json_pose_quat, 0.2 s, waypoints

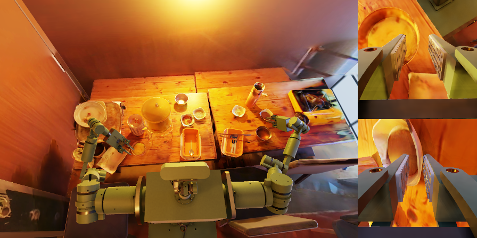R 606 -702 28, 64 18 -75, -72 -20 -66, 17. L 359 340 104, -18 -43 -88, -86 51 -8, 29. Camera -119 22 1366, 49 -1 -87, -4 -100 -1
{"right": {"position": [0.606, -0.702, 0.028], "rotation": [0.282, -0.744, 0.567, -0.212], "gripper": 0.017}, "left": {"position": [0.359, 0.340, 0.104], "rotation": [0.189, 0.471, -0.849, 0.150], "gripper": 0.029}}

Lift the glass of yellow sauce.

{"right": {"rotation": [0.282, -0.744, 0.567, -0.211], "gripper": 0.022}, "left": {"position": [0.356, 0.332, 0.088], "rotation": [0.193, 0.467, -0.850, 0.150], "gripper": 0.031}}
